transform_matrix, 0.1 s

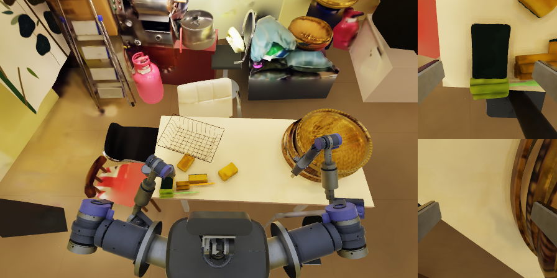R 413 -470 138, -1 1 -100, 67 -74 -1, 90. L 372 290 133, 15 0 -99, 2 -100 0, 90. Camera -126 22 1391, 51 1 -86, 1 -100 0
right matrix: 0.741 0.672 -0.010 0.413 0.672 -0.741 0.006 -0.470 -0.004 -0.011 -1.000 0.138; gripper: 0.090
left matrix: 0.988 0.024 0.151 0.372 0.024 -1.000 0.005 0.290 0.152 -0.001 -0.988 0.133; gripper: 0.090

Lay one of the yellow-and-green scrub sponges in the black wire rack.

left matrix: 0.986 0.018 0.165 0.364 0.018 -1.000 0.001 0.265 0.165 0.002 -0.986 0.131
